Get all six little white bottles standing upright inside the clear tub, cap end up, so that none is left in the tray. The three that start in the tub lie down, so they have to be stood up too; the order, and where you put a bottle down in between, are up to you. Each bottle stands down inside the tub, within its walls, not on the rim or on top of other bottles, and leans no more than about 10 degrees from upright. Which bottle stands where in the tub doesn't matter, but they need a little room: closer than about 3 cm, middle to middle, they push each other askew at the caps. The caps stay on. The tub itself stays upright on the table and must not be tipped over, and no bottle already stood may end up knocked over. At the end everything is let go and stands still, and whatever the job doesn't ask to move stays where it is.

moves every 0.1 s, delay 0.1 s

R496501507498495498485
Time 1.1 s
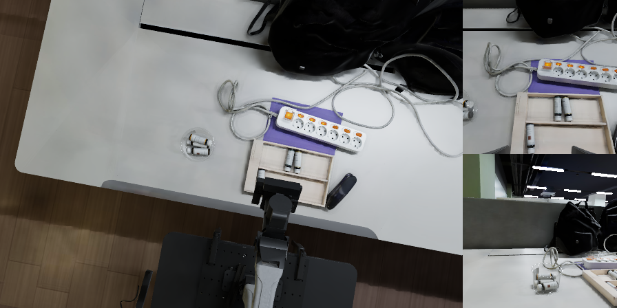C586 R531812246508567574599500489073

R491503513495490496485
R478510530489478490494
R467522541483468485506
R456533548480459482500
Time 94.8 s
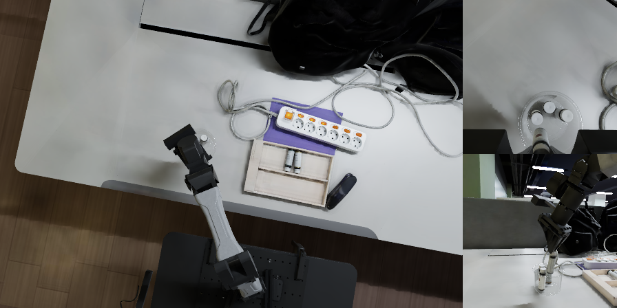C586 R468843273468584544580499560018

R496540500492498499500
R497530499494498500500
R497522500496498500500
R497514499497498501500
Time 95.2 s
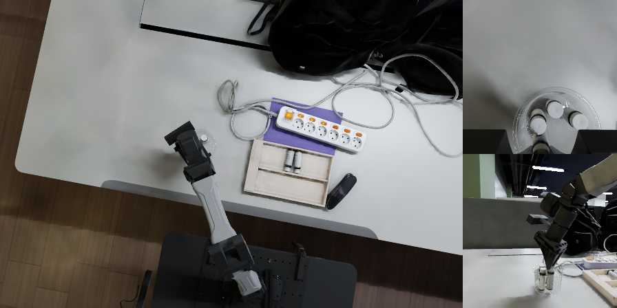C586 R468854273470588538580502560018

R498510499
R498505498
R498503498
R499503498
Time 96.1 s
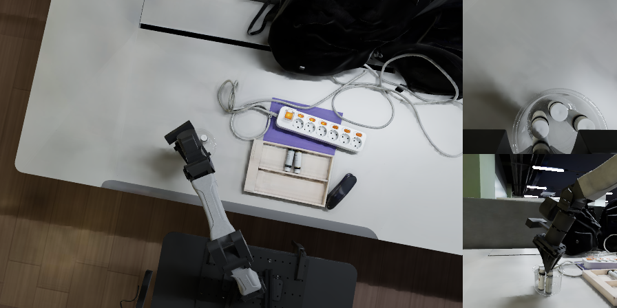C586 R467856273468588536579503561018

R501503498
R502503498
R502503498
R502503498
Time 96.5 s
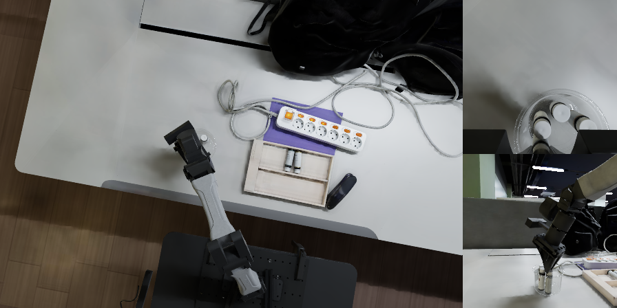C586 R466856273468587536579504562018

R502503498
R501503498
R501503498
R501502498
R501502498
R501502498499500499516
R501502498499500499516
R501502499500500499510
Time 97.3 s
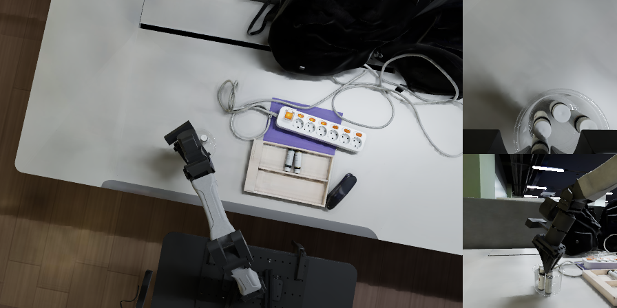C586 R467856273468588536578504562029

hold
hold
R501498502
R501498502
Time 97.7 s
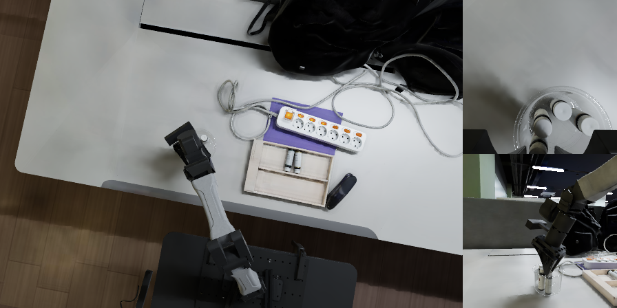C586 R467857272468588535578504562033

R500494503
R500489503503500501500
R499473504506501502500
R499457505509500504500
R508444506513503505500
R517434508516505506500
R539447509516511505500
R561468511513517503500
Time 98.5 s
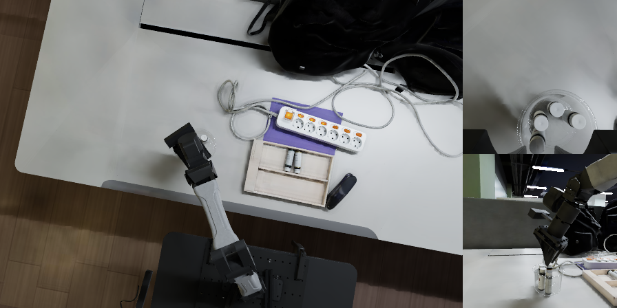C586 R468847274465583544579501561033

R578491504508522501500
R582502499505523501500
R580502492506524501500
R578497489508524502500
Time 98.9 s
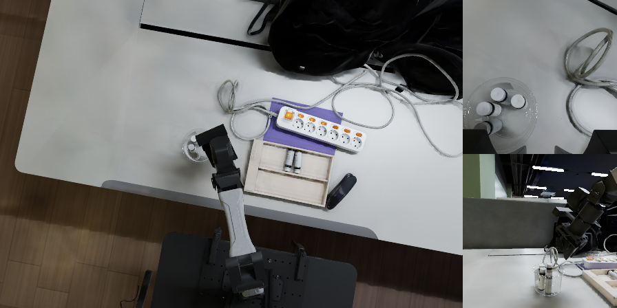C586 R495849276477579557591497541033

R575495483509524501500
R574496479508524501500
R572499472508525501500
R571501468508525501500
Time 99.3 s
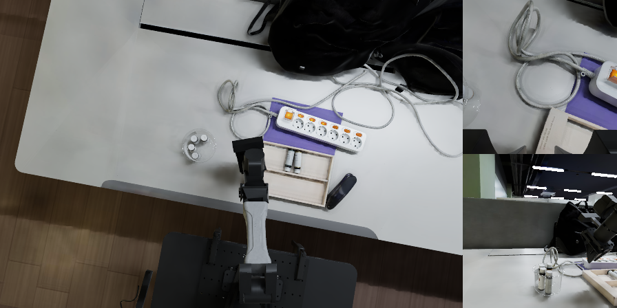C586 R520853270493574567598495517033

R565502463508525500500
R560501462508524500500
R544498468506519500500
R533495477506515500500
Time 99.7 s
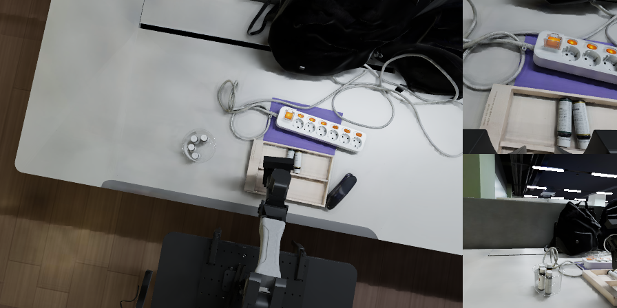C586 R540858257510571569599493492033

R517490490506509500500
R509488496505505501500
R505487500505503501500
R504486501505503501500
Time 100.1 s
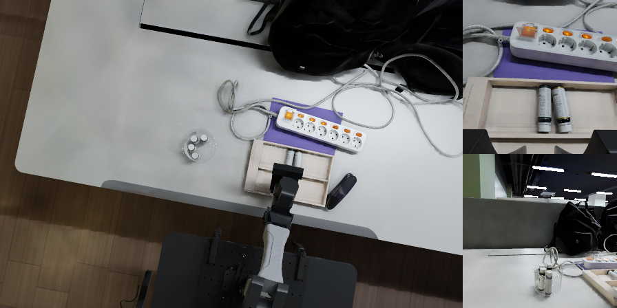C586 R543859255514571569599493487033

R504486501505503500500
R504486501504503500500
R503489501504503500500
R502494501
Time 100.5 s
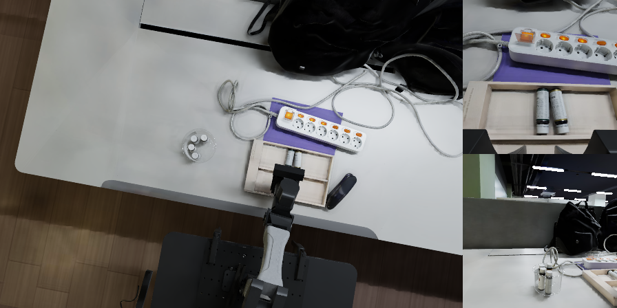C586 R544856255515568571599493486033

R501498500
hold
hold
hold
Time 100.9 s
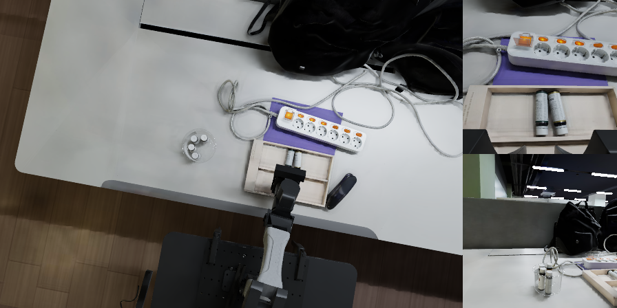C586 R544855255516568572598494484033

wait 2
R502503506502499500500
R503506512503499499500
R504518522505498499500
R504533527505497499500
R502546520
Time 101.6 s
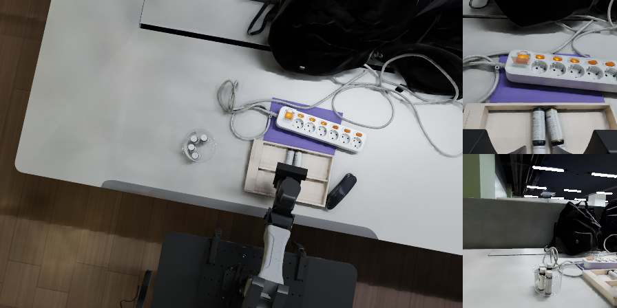C586 R547855264519556581598492482033

R500551510496498502500
R498543504496498502500
R498536502496498501500
R497528500496498502500
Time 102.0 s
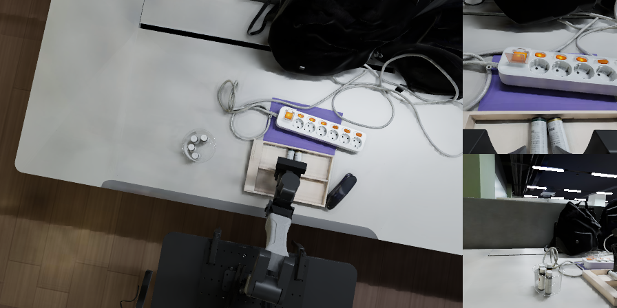C586 R548866267519556581598492482033

R497523499496498502500
R496517499496498502500
R496514499497497502500
R495513499497497502500
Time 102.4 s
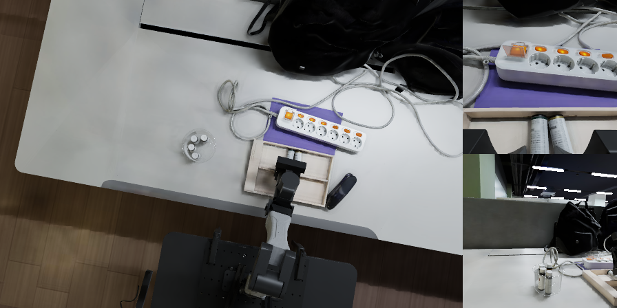C586 R548868267519557580598492482033

R494513499497496502500
R494513499497497502500
R494513499497497502500
R495513499497497502500
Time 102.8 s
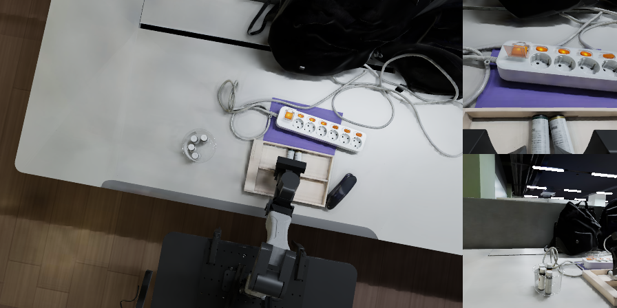C586 R548868268518557580598493483033

R495513499497497502500
R495513499497497502500
R496511499497498501500
R498506500
R499501501
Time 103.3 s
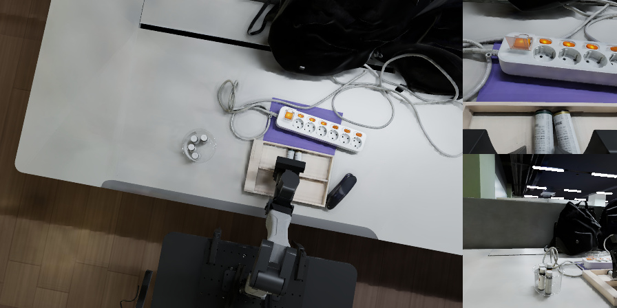C586 R547871267516559579599494485033

hold
hold
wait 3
R500499502
R500499502
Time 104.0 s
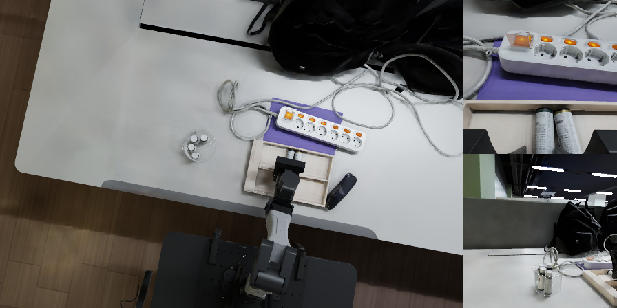C586 R547872267515560579599494485033

R500498502
R500498502
R500498502501500500479
R500498502501500500479
R500499502501500500491
R500499502501500500492
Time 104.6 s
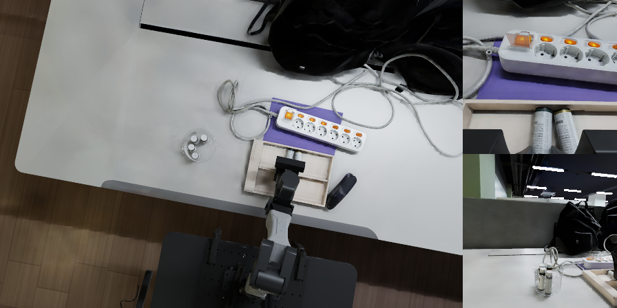C586 R547872267515560579599494485021

R500499502501500500492
R500499501500500500492
R501494502501500500490
R501489502502500499490
R501471503505500498490
R501453503508500497490
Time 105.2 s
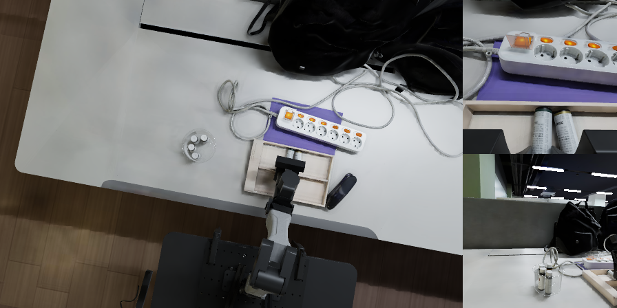C586 R547872266515560578599494485020

R495437505508497494490
R489431507506495491490
R473449505494488485490
R460466504484482480490
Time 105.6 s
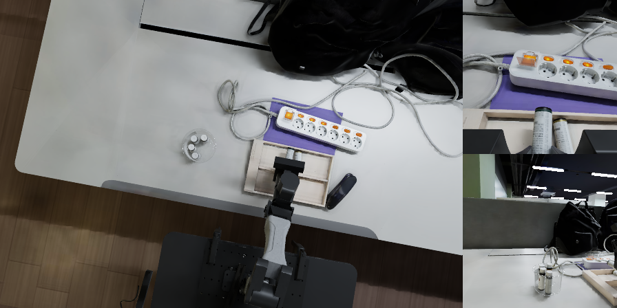C586 R543856267513560579599489491020

R454475496476476475490
R456475491474473472490
R464475488475471470490
R468478487475470469490
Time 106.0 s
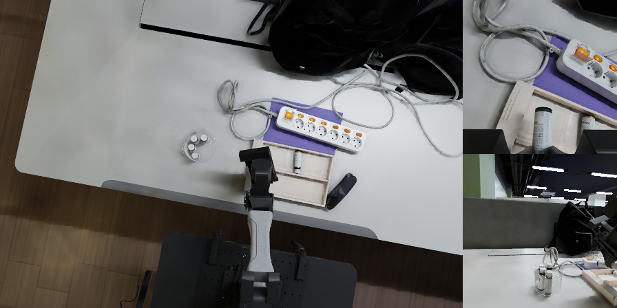C586 R526852263507580560593473525020

R474495484472470469490
R477508483470470470490
R481513483469470470490
R482511485469469471490
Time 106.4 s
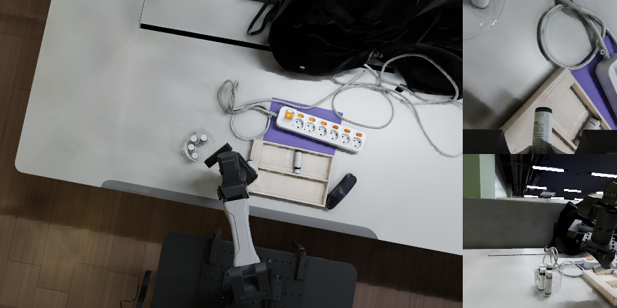C586 R513853254518594529563467570020

R482506488471468471490
R482503490471467472490
R483500492472467473490
R483500494473468475490
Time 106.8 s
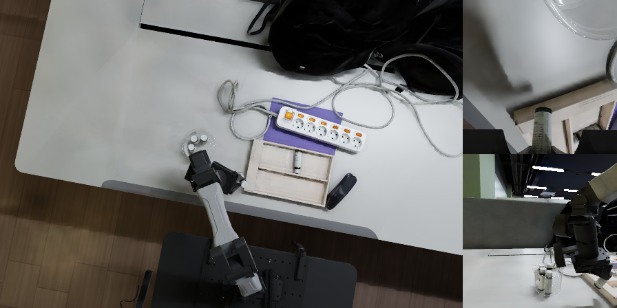C586 R505856248539592503526485595020

R488505499479474480490
R491511503484480484490
R498514504490488489490
R502515503494493492490
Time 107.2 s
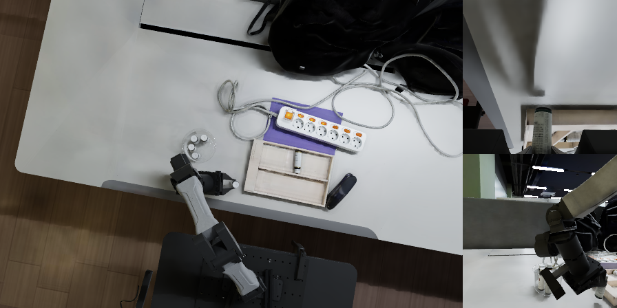C586 R500861247554584496502504600020

R502509502497496495490
R501505503499497497490
R500502503501498498490
R500500503
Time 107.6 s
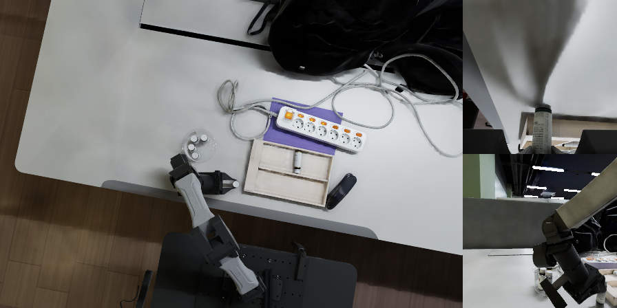C586 R501864247557582494501507600020

R500499502
hold
hold
hold
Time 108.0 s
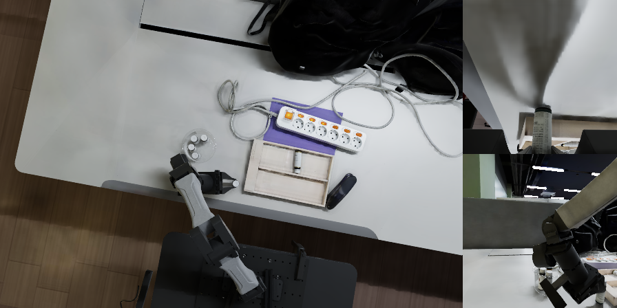C586 R501864247557582495500506600020

hold
hold
hold
R501500499499500500517
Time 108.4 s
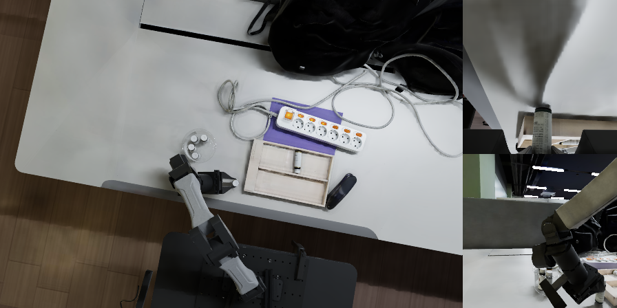C586 R501864247558581496499506600020

R500501499499500500517
R500501499500500500513
hold
hold
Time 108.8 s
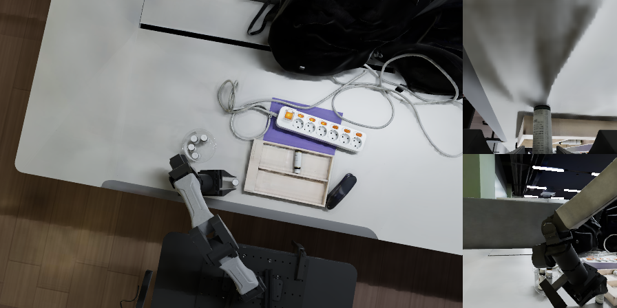C586 R501864248558581496499506600036

hold
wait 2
R501499499499501506524
R501498498499501513524
R501494497498500528512
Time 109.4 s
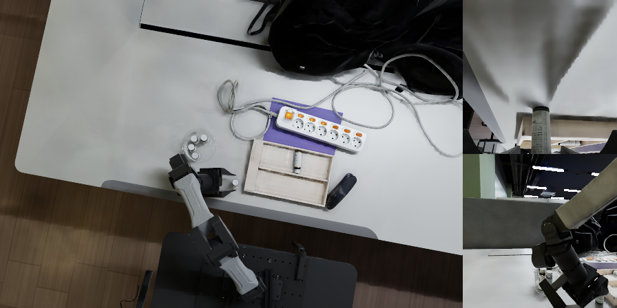C586 R500865248556583497498506600063

R503486496498501542500
R502479499499500553500
R497480498500498558500
R491487494499495559484
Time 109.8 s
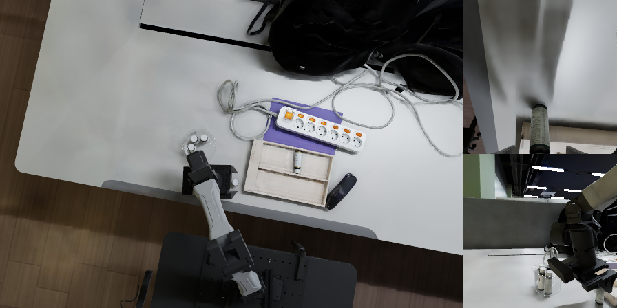C586 R503861249521598496500504600060

R486491492498493559484
R482492494500493550500
R481489497503494541505
R481487498504495527500
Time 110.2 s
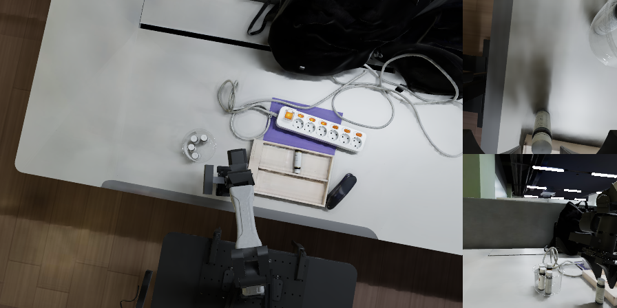C586 R504861247470595493498507600045

R486486499504496516500
R492487499504498509500
R497488499503499506500
R500489498503500504500
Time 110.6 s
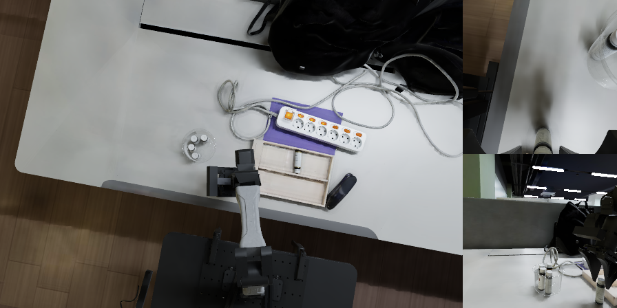C586 R500860247455589492492505600044

R501489498503501503500
R502491498
R502496499
R501500498
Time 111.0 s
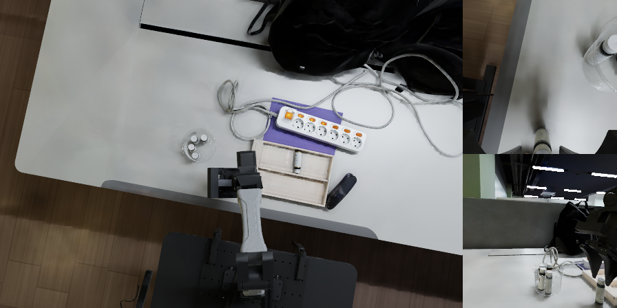C586 R500857248453588495493502600044

R501501498
hold
hold
hold
R501500500500500500468
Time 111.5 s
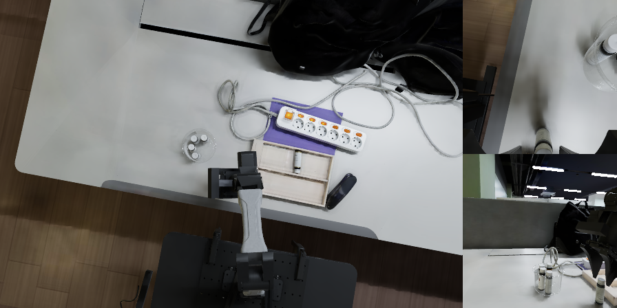C586 R500857247452588494493503600044

R500500500500500500468
R500500500500500500483
R500500500500500500495
R500500500500500500495
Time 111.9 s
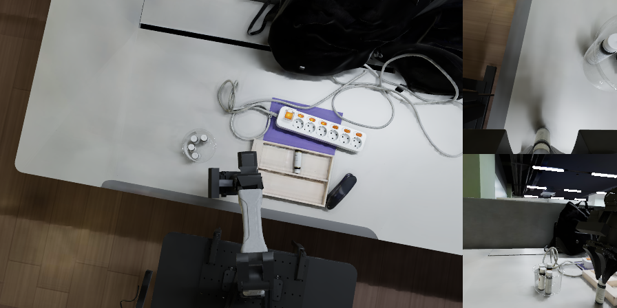C586 R500857247452588495493503600018

R500500500500500500495
R500496501501500500505
R500492502503500500500
R499480506505503499500
R499471508507506498500
R495467518506518496500
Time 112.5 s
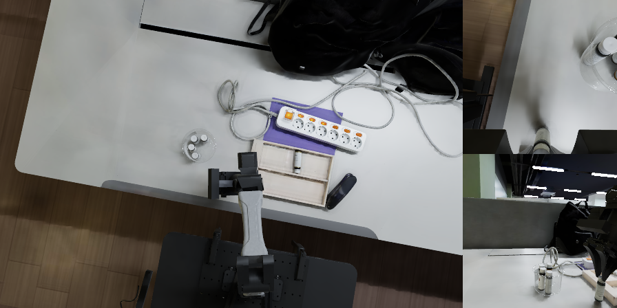C586 R500855248452588498494499600018

R492466527503528494500
R485467537502540495500
R479468541501547497500
R474472539500552501500
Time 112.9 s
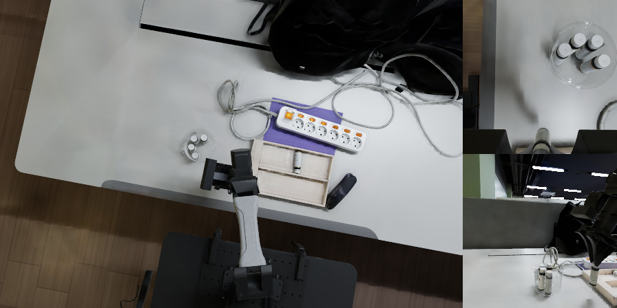C586 R496842257459589517524493597018

R471477538499555505500
R469482536499554509500
R467482534500552512500
R471485528501543511500
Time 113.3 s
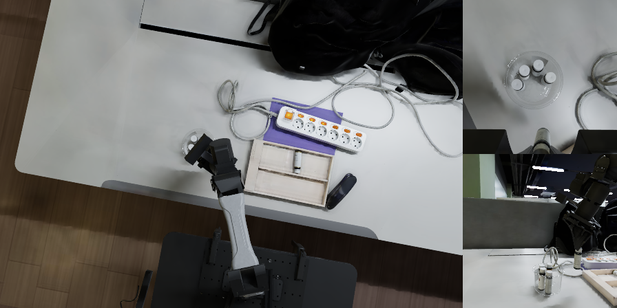C586 R487834267467586538567494574018

R476489523502534510500
R485496516501522506500
R491502512500514503500
R493504511500508501500
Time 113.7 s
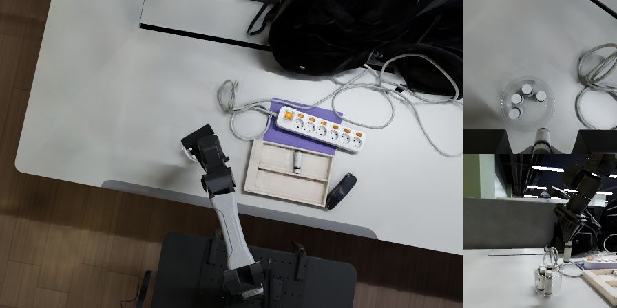C586 R483830271471584547584499554018

R492503510500504500500
R492503510
R492502509
R493503506
